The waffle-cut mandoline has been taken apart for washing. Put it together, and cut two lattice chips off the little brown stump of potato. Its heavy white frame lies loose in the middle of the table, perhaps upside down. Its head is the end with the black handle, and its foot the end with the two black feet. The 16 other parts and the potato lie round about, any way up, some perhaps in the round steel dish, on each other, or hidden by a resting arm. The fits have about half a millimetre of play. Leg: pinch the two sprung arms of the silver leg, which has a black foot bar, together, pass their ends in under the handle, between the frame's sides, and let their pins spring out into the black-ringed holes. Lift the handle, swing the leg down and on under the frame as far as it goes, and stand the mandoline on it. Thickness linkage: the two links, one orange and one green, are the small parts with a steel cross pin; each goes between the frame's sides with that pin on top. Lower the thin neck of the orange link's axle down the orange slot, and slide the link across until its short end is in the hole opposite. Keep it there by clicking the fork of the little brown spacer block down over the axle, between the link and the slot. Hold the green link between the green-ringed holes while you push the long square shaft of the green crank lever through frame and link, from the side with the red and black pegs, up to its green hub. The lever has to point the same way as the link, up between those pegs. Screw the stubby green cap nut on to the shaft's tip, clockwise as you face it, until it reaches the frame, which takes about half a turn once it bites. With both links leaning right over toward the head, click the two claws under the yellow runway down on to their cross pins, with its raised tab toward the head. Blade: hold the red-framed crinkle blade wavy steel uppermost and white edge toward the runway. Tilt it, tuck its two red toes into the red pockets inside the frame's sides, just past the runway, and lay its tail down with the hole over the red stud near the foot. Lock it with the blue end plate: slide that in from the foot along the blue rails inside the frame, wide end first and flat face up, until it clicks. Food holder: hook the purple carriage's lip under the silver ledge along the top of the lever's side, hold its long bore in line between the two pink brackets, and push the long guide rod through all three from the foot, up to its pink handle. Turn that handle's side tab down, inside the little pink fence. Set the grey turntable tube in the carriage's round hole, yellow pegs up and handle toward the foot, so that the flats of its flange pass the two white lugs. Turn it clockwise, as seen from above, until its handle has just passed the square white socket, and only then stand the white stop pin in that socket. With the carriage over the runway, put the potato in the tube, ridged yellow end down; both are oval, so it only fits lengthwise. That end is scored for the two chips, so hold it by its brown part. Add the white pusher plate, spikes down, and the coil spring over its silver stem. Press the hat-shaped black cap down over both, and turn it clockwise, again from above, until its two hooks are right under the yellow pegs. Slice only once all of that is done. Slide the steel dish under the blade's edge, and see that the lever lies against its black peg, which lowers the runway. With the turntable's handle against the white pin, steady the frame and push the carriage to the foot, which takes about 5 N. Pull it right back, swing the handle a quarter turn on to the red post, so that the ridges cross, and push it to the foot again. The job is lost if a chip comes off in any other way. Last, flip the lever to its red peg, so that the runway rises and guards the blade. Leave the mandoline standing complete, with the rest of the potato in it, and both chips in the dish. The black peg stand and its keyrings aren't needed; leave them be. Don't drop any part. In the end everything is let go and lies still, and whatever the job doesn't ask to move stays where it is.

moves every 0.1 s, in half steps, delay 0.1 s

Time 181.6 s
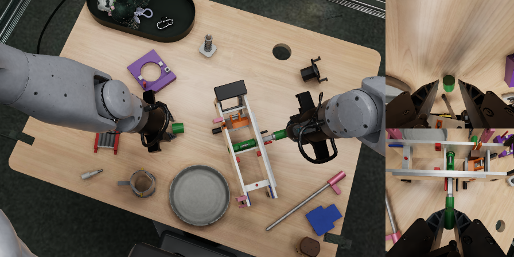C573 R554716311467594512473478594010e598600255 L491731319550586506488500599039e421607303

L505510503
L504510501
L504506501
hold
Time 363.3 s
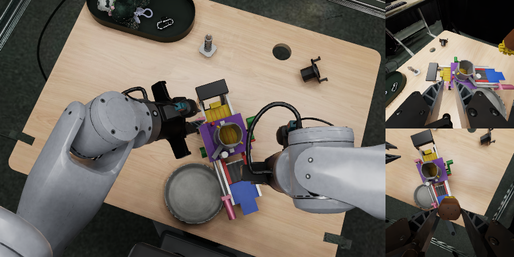C573 R536681283497599514600502503045e603581249 L504688314558574533535513407018e430653226

R459482554504488499490 L485510571495494495500
R457488557506488501490 L485512571495492495500
R457494555506488501490 L487514571494492493500
R456500553504488501490 L491514568494494493500
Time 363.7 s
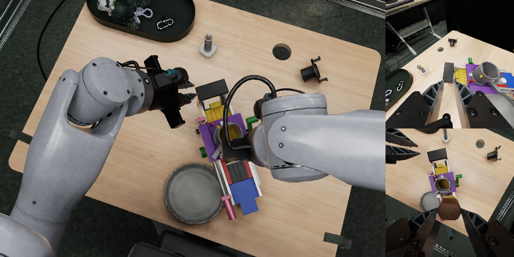C573 R528678294496598517599502512045e597580258 L501690328560573533539509409018e433655237

R466520542502492500490 L491516570497494495500
R477540534502494500490 L493516571497494495500
R481548525 L493518569495494495500
R490532510 L497518568495494495500
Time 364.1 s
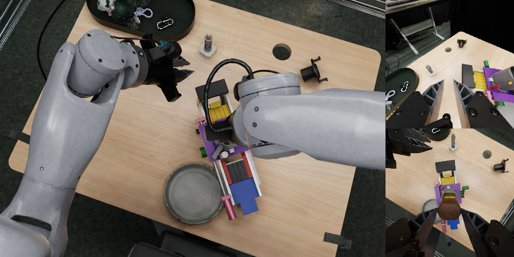C573 R521683303495598520598502517045e590583264 L499694342561572533544504410018e436656248

R496512501 L499520568497496495500
R500504500 L501522567497496497500
L506528564
L514530561
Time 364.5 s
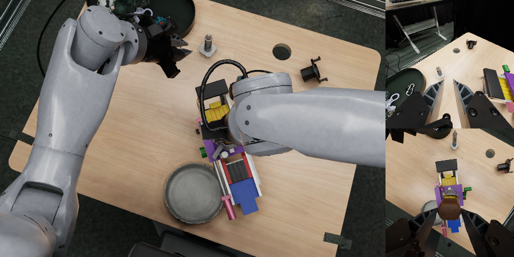C573 R520685303495598519598502518045e588585266 L498699356562571533546501411018e440655260

L517528549
L516518533
L519518520
L522522516
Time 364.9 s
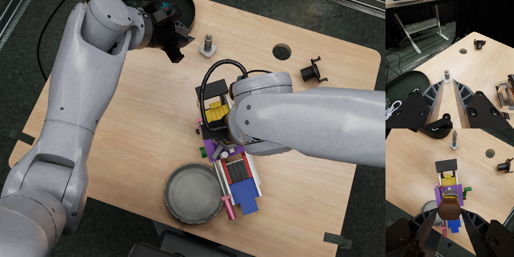C573 R520685304495598519598502517045e588585266 L500703366562571534547501412018e445652269

L521522512
L516516509
L513514505
L512512506
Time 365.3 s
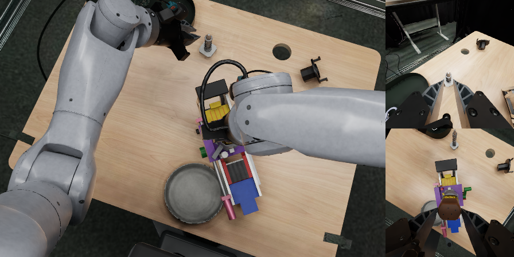C573 R520685304495598519598502517045e588585266 L503707369562571534547501412018e447651272

L511510504
L511508504
L511508502
L511508502
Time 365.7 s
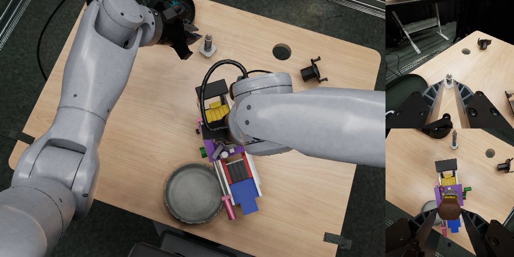C573 R520685304495598519598502517045e588585266 L504709370562571534547501412018e449650274

L509508502
L506506501
L505504497
L505502497
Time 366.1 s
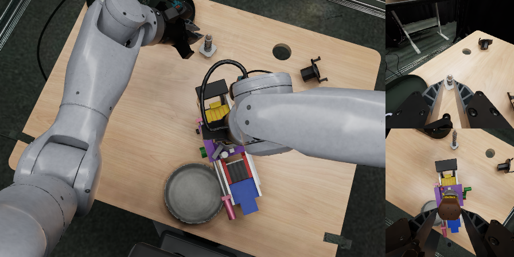C573 R520685304495598519598502517045e588585266 L505710371562571534547501412018e449650275

L505502497
L503502497
L503502497
L503502497
L503502497
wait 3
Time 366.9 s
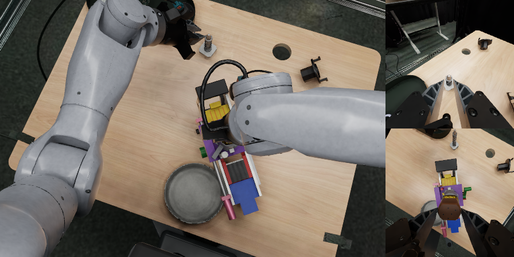C573 R520685304495598519598502517045e588585266 L505710371562571533546501411018e450650275

hold
R500506502 L509508502500494498500
R500512502498498498490 L515514505500490498500
R500512500 L515512501498492498500
R500506502 L509512502
R500504500 L506510507
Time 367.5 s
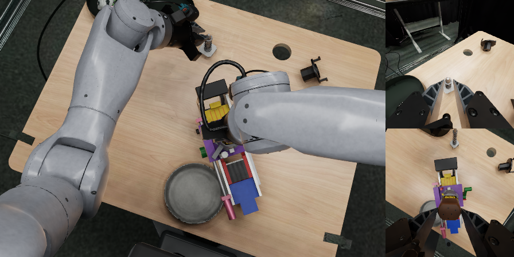C573 R521687304495598518598501518045e588586266 L508713371561571536551500414018e452650275

R500504500 L508508508
R500504500 L508506506
R500504502 L505504505
R498504502 L505504505
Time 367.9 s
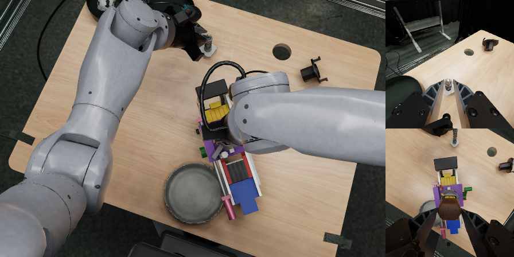C573 R521688304495598518598501519045e587586267 L509714372561571536551500414018e454649276

R498506500 L507504505
R498506500 L507506505
R500504500 L505502503
hold
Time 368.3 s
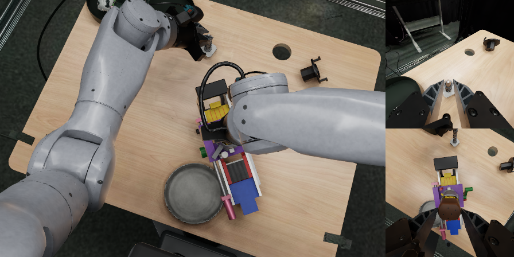C573 R520689304495598518598501519045e587587267 L510716373561571536551500414018e455649277

L500498502502500500482
L500498502502500500482
L500498500500500498491
L500500500500500498491
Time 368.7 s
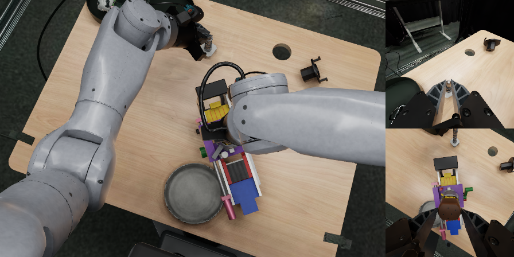C573 R520689304495598518598501518045e587587267 L511715373561570536551500414010e455649277

L500500500500500500491
hold
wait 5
R500506502
R500512502
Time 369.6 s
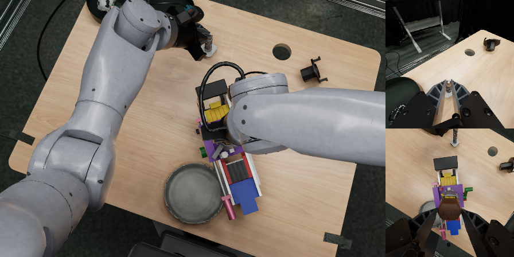C573 R520689304495598518598501518045e587587267 L511715373561570536551500414009e455649277

R498512502
R498506500
R498506500
R498508500
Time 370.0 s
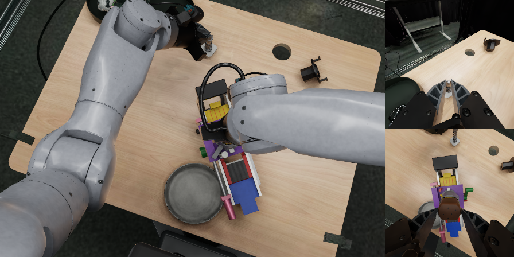C573 R520691305495598518598501518045e587588267 L511715373561570536551500414009e455649277

R498510500
R498510502
R500506500
hold
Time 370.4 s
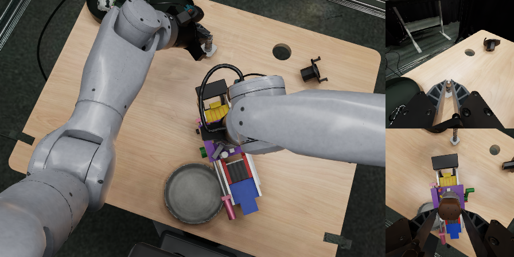C573 R520693305495598518598501518045e586589268 L511715373561570536551500414009e455649277

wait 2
R498504500
R498508500498498500490
R498508500
R500506502
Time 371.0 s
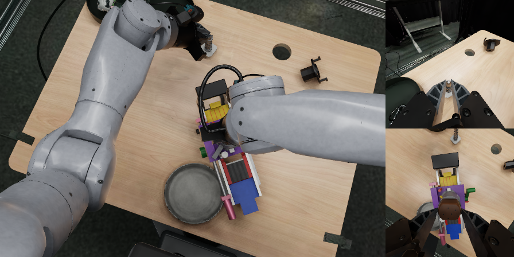C573 R520694305495598517598502519045e586590268 L511715373561570536551500414010e455649277

R500506502
R500506502
R500506500
hold
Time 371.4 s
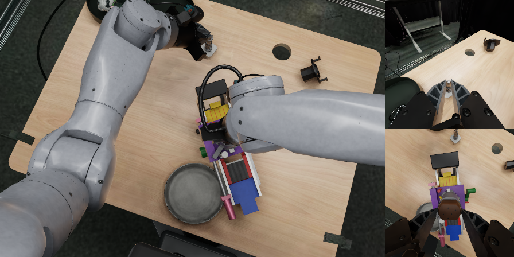C573 R520695305495598517598502519045e585590268 L511715373561570536551500414010e455649277

hold
hold
hold
R498500500500500498514
R498500500500500500506
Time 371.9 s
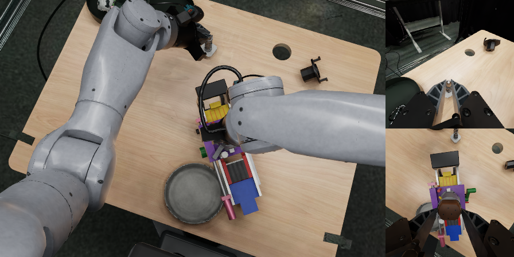C573 R520695305495598517598502519046e585590268 L511715373561570536551500414010e455649277

hold
hold
hold
hold
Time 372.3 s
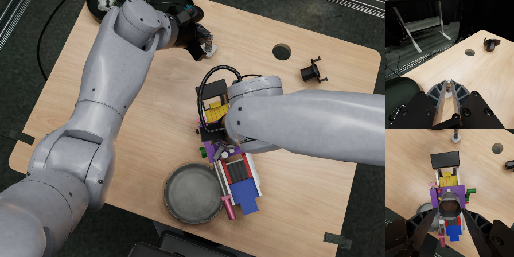C573 R520695305495598517598502519051e585590268 L511715373561570536551500414010e455649277

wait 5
R500494500 L500484500
R502488498 L498470500
R513462493504498499500 L497448503502502500491
R526438488506494501500 L495436503502504502491
R542448485512490506500 L496430491508510506491
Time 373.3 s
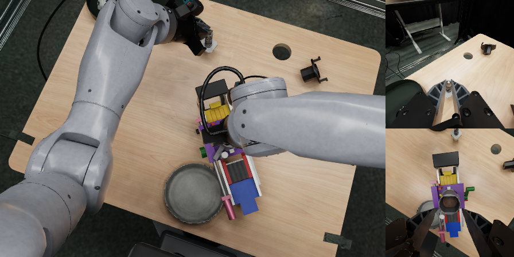C573 R521691303494598518598502521051e588588266 L510708373561570536551500414010e453650276

R552468484518486508500 L499432476510514508491
R558484475516486509500 L500440471508516508491
R556490475514488509500 L501450461508516508491
R558496477514488507500 L505454450508518508491
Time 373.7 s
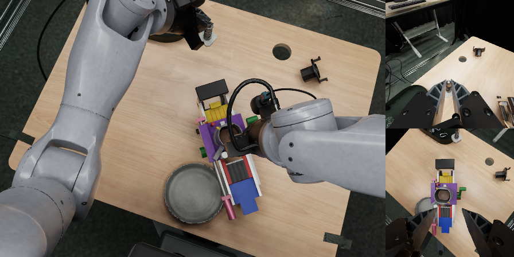C573 R529684300485595529594505533051e600583253 L510694369561571534542507410010e448651273

R558500477514488507500 L507460441506520509491
R556502477516488509500 L510460443506518509491
R558504477516488509500 L511464438506518507491
R558506475514488509500 L510468436505520505491
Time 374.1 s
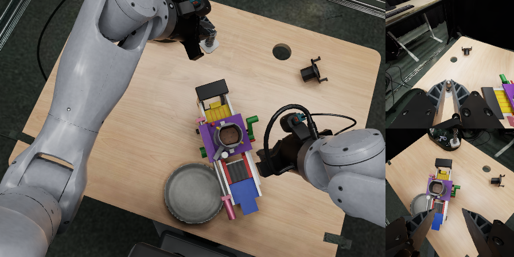C573 R539684296475589538589506545051e610583236 L512685357562573529530513405010e442652269

R558506477514488509500 L508472435503518505491
R561506478516490509500 L509474432503518505491
R564506482516490509500e513516403 L513474431503518505491e457492493
R565508479514490509500 L511476432501516506491e456490495
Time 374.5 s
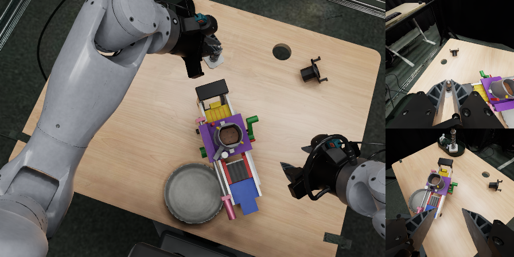C573 R549685291463582544582506557051e615584218 L514678344563574523517516403010e436652265

R567508479516490509500 L509480432503518505491
R567508477516490507500 L513480429500518502491
R570506476516490507500 L513482429500518502491
R574504475516490509500 L513484429500518502491e463486498
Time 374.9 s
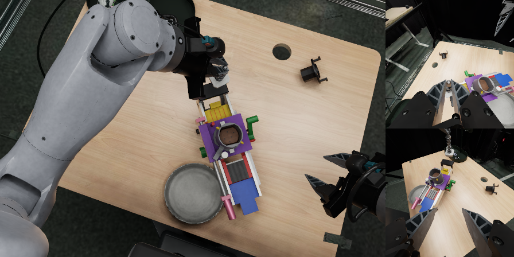C573 R560686286452573549574504567051e615587202 L516673330564575517505517402010e430651264

R578506474514490507500 L513488428498516502491e462484502
R576504475509494504500 L511494428501516504491
R570500476506498501500 L513496429500516502491
R559496481504500501500 L511498438498514500491
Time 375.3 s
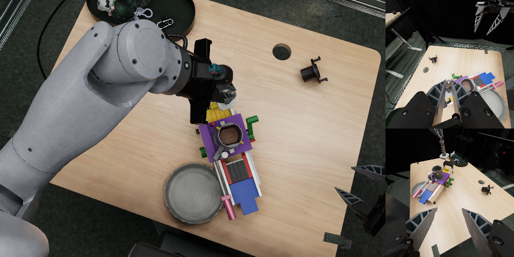C573 R573686280444566551568502573051e614589193 L519670316564576509494517402010e424649263

R546496488504500501500 L508500455498510500491e480490502
R526498498 L506510464498506500491e480490500
R511500502 L503518475
R505498503 L503518475498504502491
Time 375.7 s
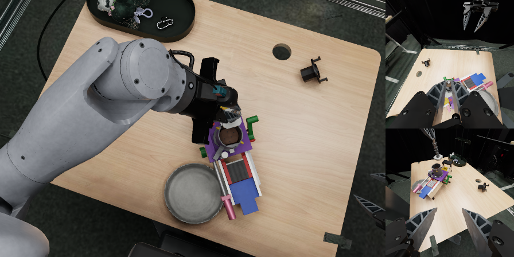C573 R580686277443564552568501573051e612590189 L521671308565576505488517402010e421648262

R505498503 L504514481
R505498503 L503512485
R503498503 L503510487500502500491
R503498503 L503508487
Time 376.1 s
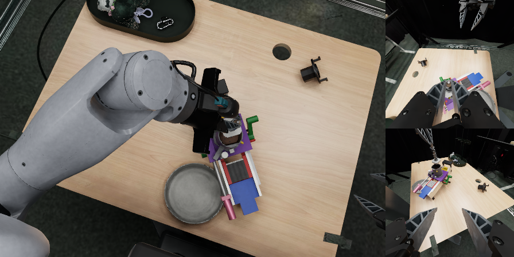C573 R580685277443564552568501573051e612590188 L521673304564577504486516402010e420648260

L504508489500504500491
L504508489
L502510489
L502508491
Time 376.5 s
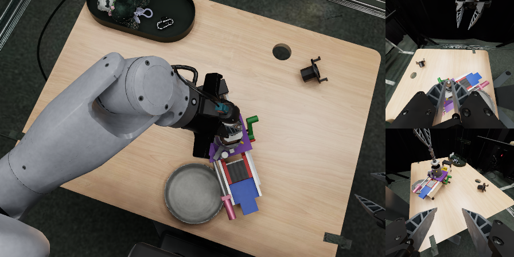C573 R580685278444564552568500573051e612590188 L521675302564577503485516403010e420648259

L503504495
hold
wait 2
L500508500
L500514500
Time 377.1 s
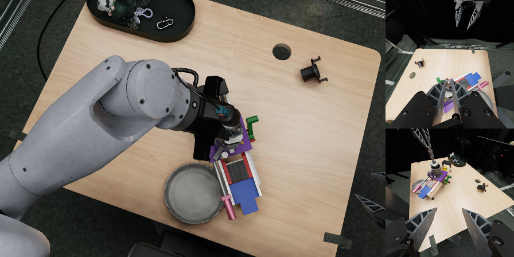C573 R580685278444564552568500573051e612590188 L522675302564576502484516403010e420648258

L498516500
L500512500
L500510500
L500510500
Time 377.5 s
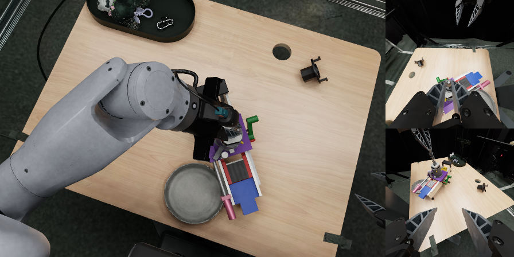C573 R580685278444564552568500573051e612590188 L521678302564576503484516403010e420649257

L498512500
L498512500
L500508498
hold
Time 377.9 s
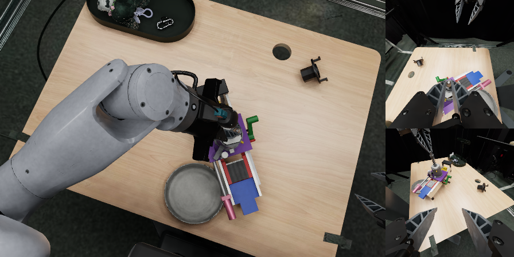C573 R580685278444564552568500573051e612590188 L521680302564577502484516403010e420649257

hold
hold
L500506500
L498510502500498498491
L498514502
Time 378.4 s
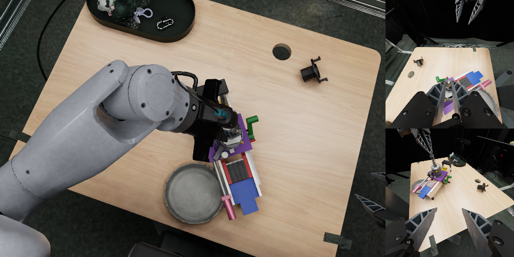C573 R580685278444564552568500573051e612590188 L521680302565576503485516403010e420649256

L498512502
L498508502
L498506502
L498506502
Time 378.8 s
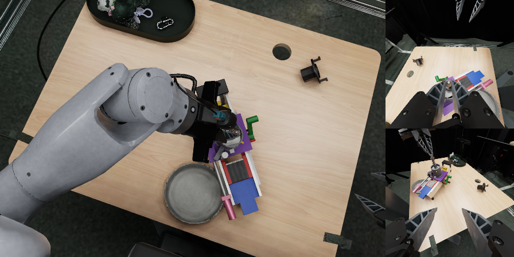C573 R580685278444564552568500573051e612590188 L521683303565576503485516402010e420649255

L498506502
L498504502
L498504502
L498504502
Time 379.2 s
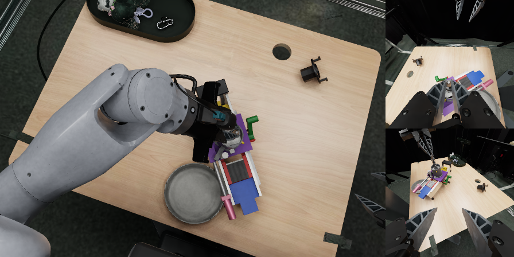C573 R580685278444564552568500573051e612590188 L521683303565576503485516402010e420649255

L498504502
L497504503
L497504503
L497502503
L498502500
L498504500
L497504503
L497502503
L496502501
L496504501
L496504501500498502514
L496502501500498502507
L498502500
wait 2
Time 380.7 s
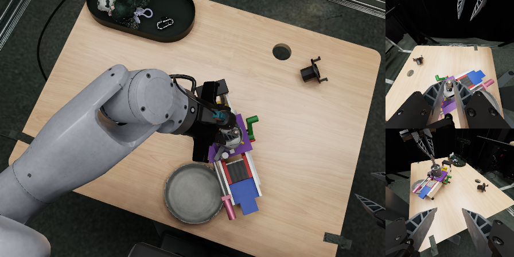C573 R580685278444564552568500573051e612590188 L521684303565576503486516402016e420649254

hold
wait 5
R510484508499506494469 L489486498
R520468518498512490469 L477472499
R508480545501518487483 L474460504504502499528
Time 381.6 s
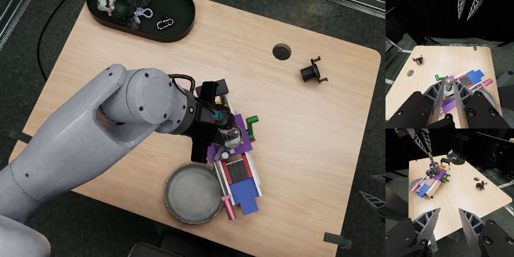C573 R582684278448567552570499571030e612591187 L520682303565576503486516402016e419649255

R496506562500522484500 L477454505506506499528
R482516549497514486500 L482462504505504497515
R477522546497510488500 L490474508513508495500
R479530552495514487500 L495484505517514494500
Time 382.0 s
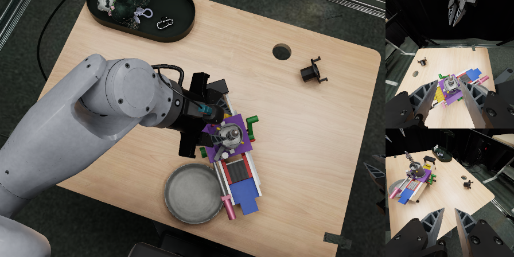C573 R584684291464571560580490559021e613589192 L516674303566575504482521404043e415646255

R474534549493512485500 L495486507517512494500
R471536552495512485500 L498490509515512495500
R471536556497512484500 L499494506515514495500e484488502
R469540556495512485500 L500496508517512494500
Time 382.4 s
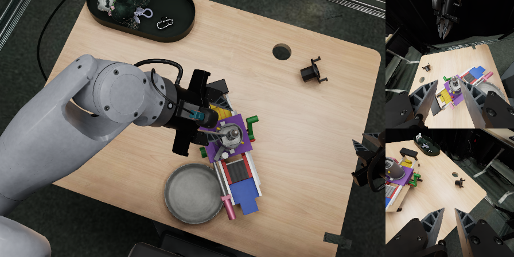C573 R582690303481576563586482548021e615586211 L516671305570571506474534410043e412645255

R478528531496506491500 L499502504510506498500
R476526532496506493500 L500502502510508498500
R488534548495514489500 L503500505515512495500
R475536561497512486500 L501502506515514495500
